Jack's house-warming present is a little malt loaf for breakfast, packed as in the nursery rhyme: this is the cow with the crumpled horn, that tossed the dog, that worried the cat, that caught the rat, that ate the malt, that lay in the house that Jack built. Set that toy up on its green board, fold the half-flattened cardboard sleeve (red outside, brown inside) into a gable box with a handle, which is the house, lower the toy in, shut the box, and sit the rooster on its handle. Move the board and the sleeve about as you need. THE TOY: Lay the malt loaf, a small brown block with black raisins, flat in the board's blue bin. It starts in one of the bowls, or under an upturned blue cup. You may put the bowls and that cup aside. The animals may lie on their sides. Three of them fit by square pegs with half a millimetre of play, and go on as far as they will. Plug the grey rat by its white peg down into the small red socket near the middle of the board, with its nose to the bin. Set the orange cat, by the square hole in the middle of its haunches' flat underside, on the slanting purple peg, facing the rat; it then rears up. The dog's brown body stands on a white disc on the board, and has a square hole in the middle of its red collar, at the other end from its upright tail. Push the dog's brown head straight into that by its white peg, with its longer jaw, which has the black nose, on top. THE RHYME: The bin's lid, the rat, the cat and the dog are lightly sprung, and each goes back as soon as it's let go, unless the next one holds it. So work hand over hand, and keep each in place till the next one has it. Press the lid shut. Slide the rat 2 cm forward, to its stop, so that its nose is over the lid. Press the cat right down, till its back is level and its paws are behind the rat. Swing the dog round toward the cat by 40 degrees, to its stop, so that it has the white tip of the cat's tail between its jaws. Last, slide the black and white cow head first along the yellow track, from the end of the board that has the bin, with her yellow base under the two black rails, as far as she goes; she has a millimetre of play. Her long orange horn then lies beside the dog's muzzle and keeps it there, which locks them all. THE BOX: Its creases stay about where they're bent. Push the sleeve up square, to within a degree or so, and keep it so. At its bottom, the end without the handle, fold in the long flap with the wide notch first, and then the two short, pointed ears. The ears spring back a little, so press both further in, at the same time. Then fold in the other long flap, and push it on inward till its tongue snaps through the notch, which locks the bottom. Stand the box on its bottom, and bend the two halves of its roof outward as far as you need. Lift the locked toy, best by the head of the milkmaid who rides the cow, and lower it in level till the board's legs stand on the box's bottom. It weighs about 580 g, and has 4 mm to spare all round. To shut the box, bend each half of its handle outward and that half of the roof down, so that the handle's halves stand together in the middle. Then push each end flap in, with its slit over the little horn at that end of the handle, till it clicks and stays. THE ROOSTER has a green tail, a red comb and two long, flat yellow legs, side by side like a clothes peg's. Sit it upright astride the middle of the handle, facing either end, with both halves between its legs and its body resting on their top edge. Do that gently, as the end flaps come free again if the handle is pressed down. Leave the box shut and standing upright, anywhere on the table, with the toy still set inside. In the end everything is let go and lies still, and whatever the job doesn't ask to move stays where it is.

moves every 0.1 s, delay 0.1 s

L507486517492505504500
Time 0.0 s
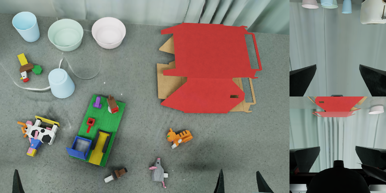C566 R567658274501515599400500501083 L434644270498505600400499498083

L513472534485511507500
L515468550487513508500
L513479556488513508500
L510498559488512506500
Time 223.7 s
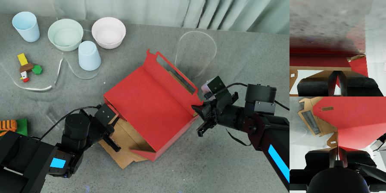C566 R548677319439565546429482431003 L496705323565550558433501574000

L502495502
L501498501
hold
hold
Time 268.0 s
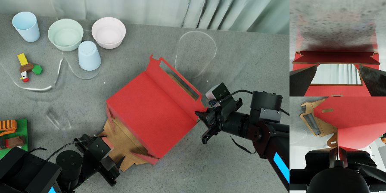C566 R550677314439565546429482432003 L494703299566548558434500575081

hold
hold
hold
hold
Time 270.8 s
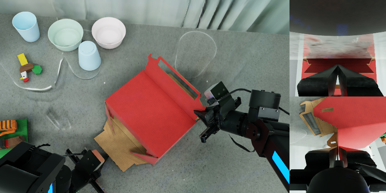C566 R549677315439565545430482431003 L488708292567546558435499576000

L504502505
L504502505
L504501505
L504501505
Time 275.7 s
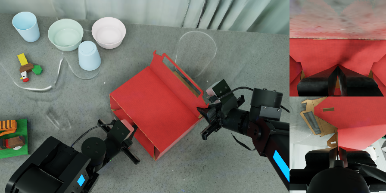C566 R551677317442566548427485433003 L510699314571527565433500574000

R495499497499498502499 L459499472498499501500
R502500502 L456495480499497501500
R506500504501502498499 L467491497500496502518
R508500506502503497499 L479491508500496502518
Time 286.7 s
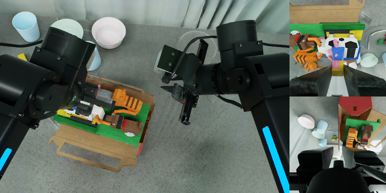C566 R522634315441576528473514405020 L478635310514593534405503532020

L498488506506498499490
L498488506506499499490
L499488506505499499490
L499487505505499499490
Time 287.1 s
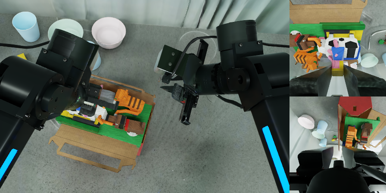C566 R522634315441576528473514405020 L477635310514593535405502531020

L499489504504499499490
L499493502
L499496502
L499498501
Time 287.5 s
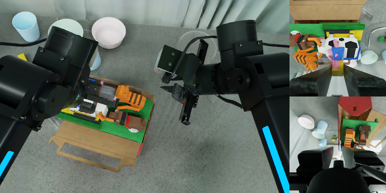C566 R522634315441576528473514405020 L478632311515591538405502531020

L499499501
hold
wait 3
L501503504499500500490
L502505508498500499490
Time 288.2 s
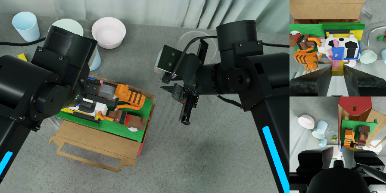C566 R522634315441576527473514405020 L477631312514591539405502530020

L503510510497501499490
L504515508496501500490
L504518505496501500490
L503517503
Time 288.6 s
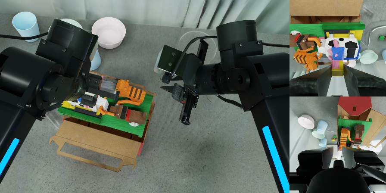C566 R522634315441576527473514405020 L478634315514592537405503530020

L503515502
L502512501
L502510501
L502511500
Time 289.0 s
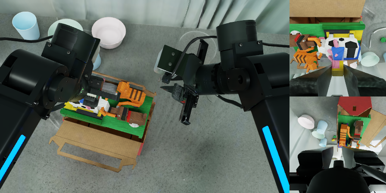C566 R522634315441576527473514405020 L478639316514592536405503530020

L502511500
L502510500
L502507500
L502504500
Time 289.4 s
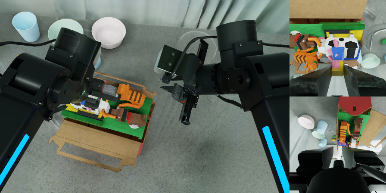C566 R522634315441576527473514405020 L478642317514592536404503529020

L502503499
L502502499
L502502499
L501502498
L502502498
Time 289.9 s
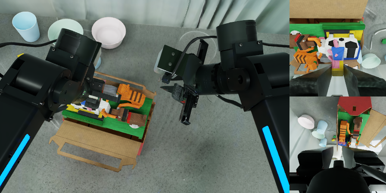C566 R522634315441576527473514405020 L478643317514592536405503529020

L501501498
hold
hold
hold
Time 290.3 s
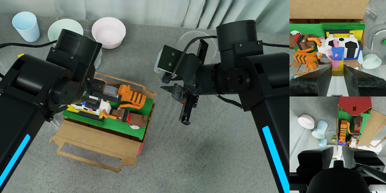C566 R522634315441576527473514405020 L479643316515592535405504530020

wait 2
L501504500
L501508500501500500490
L501513500
L501514501
L501512502
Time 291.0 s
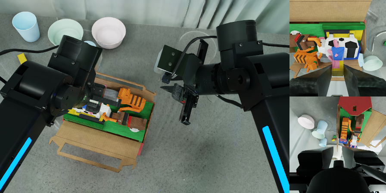C566 R522634315441576527473514405020 L479647316515592535405504530020

L501510503
L501508502
L501504502
L500504502
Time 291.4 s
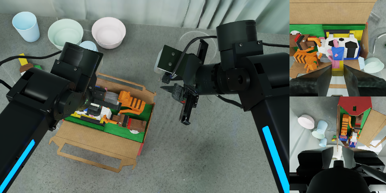C566 R522634315441576527473514405020 L479651316515592535405504531020

L500505502
L500507502
L500507501
L500504502
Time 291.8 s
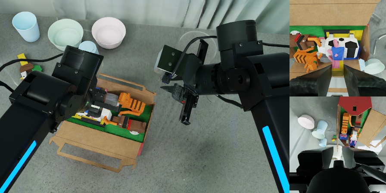C566 R522634315441576527473514405020 L479654316515592535405504531020

L500501502
L500499502
hold
hold
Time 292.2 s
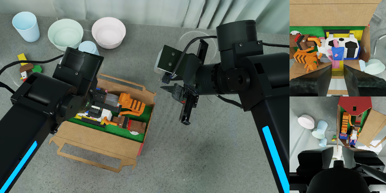C566 R522634315441576527473514405020 L479654316515592536405504531020

hold
L500511501
L500523500
L500531500501500500490
L500531501
L501529503503500500490
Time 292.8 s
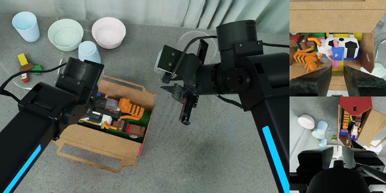C566 R522634315441576527473514405020 L479664315515592536405504531020

L502529504504500500490
L501519503
L502517503
L501518503
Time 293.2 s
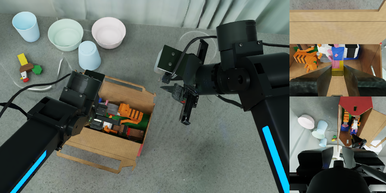C566 R522634315441576527473514405020 L479671315515591539405503531020

L501516502
L501515500
L501514501
L501511502
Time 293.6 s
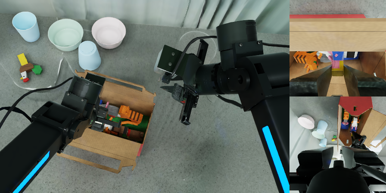C566 R522634315441576527473514405020 L479676315516591539405503531020

L501511501
L502510500
L502509500
L502509499
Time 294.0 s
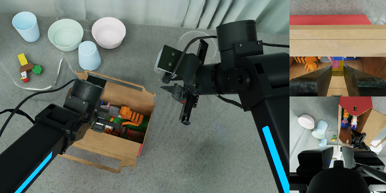C566 R522634315441576527473514405020 L480679315516591539405503531020

L503509499
L504510499
L505510499
L504508499
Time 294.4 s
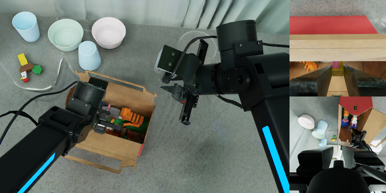C566 R522634315441576527473514405020 L480680315515591540405502531020

L502506500
L501505500
L501505499
L501505499
L501505499
L500504499
L500504499
L500504499
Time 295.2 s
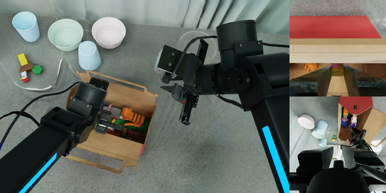C566 R522634315441576527473514405020 L481681315515590540405502531020

L500503499
L500503499
L500502499
L500502499
R491513505499500501500 L500501499500500500514
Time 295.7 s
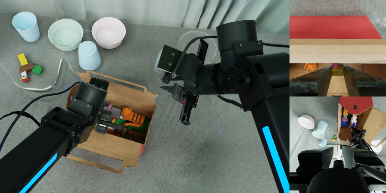C566 R522634315441576527473514405020 L481681315515590540405502530020

R482526510498500501500 L501500500500500499508
R475535513497500501506 L499496498499500500509
R475536514497500501506 L495494494
R485521510 L494482491498500502500
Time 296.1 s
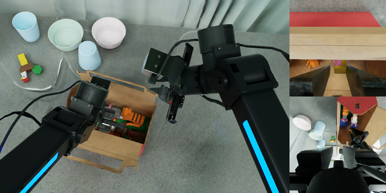C566 R515645319440576524474511404025 L482680317517589542405504531030

R495509505 L493470489498500502500
R500501501 L492458487
L491454484497500502500
L490450481496500503500
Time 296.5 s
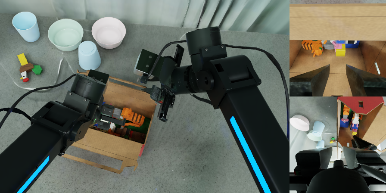C566 R513647320440576524474510404025 L482665315518588543405504531030

L490448480496500503500
L491444482496499503500
L490441484496499503500
L489445486494496499500
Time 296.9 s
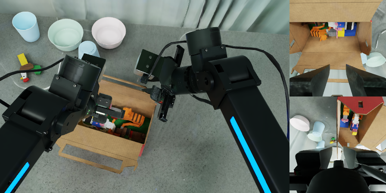C566 R513647320440576525474510404025 L482641313519588544405505532030

L487450487493493494500
L484477488489488486495
L483499487488484480495
L483513485486481474500
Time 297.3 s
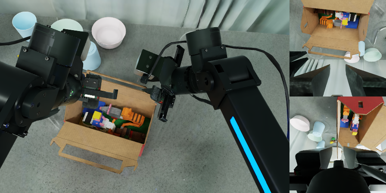C566 R513648320440576525474510404025 L477630311529587540404523518026

L484513485488479470500
L484515482489479467500
L485518479489479467500
L486521474488481466500
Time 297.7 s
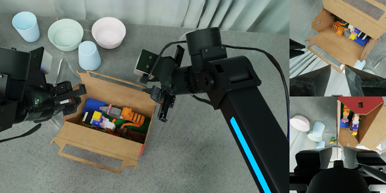C566 R513648320440576525474510404025 L471638304552576539421560488026

L486523470488482466500
L487528463488483465500
L489531459488485465500
L491536456489488466500
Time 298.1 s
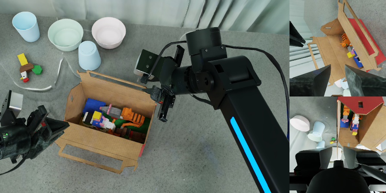C566 R513648320440576525474510404025 L466651290572554543459583463026

L493539455490489468500
L497522472494494481500
L499504490498498492500
L499496500
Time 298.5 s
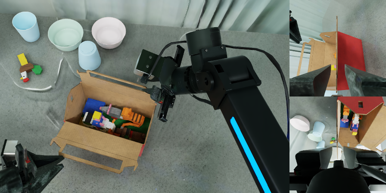C566 R513648320440576525474510404025 L465662278581537546487587453026

L499500498
L499501497
L499501497
L499501498
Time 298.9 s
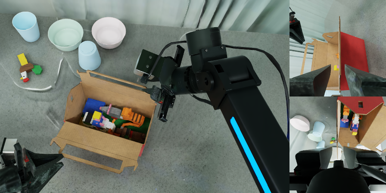C566 R513648320440576525474510404025 L465661278581536546488588453026

L500501498
hold
hold
hold
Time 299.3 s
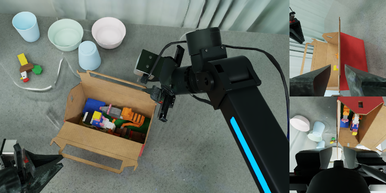C566 R513648320440576525474510404025 L465661278581536546488587453026

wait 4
R496504501 L505503503499500501500
R493508502 L508504506497500501500
R492510502 L509505507497500501500
R495509502 L506502506
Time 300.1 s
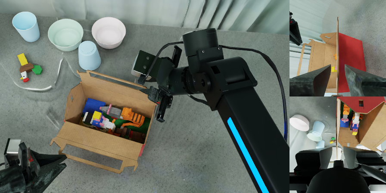C566 R512649320440576525474510404025 L467663278581539544486586451026

R497507503 L505502506
R497506503 L505502506
R496507503 L506502506
R495507503 L506502505
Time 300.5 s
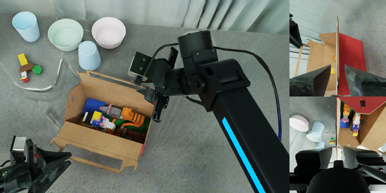C566 R510651321440576525474511404025 L469664280581539544486586450026

R495507503 L505502505
R497505502499501500484 L503501504499499500482
R499503501500501500484 L501501502499499500482
R500501500500500500490 L500500501499499500490
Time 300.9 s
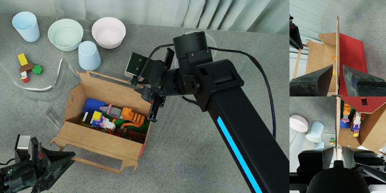C566 R509653321440576525473510404015 L471665281581540544486585450014

R501500500
R500500500
hold
hold
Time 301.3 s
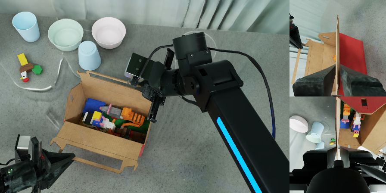C566 R509653321440576525473510404008 L471665281580540544486585449008

hold
R500500500500500500493 L500500501500500499492
R500499500500500500493 L500500501500500499492
hold
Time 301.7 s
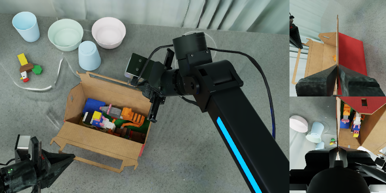C566 R509653321440576525474510404003 L471664281580539544486585449002

hold
hold
hold
hold
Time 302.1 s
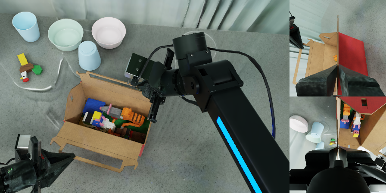C566 R509653321440576525474510404003 L471664281581539544486585450002

hold
hold
R499501498498500501499 L501494505494500502498
R499502495496500501499 L502488510488500503498
R498502493494500502499 L503485511485500505498
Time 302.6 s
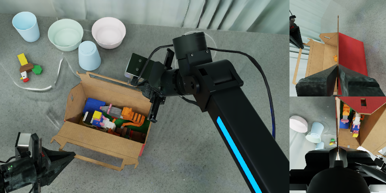C566 R509653321440577524473509404003 L471661284580542542485582445002

R497503492492500502499 L503488509484500506498
R497504492493500502499 L503491509485500505498
R497504492494500502499 L503492511487500504498
R497504492495500502499 L504492513488500504498
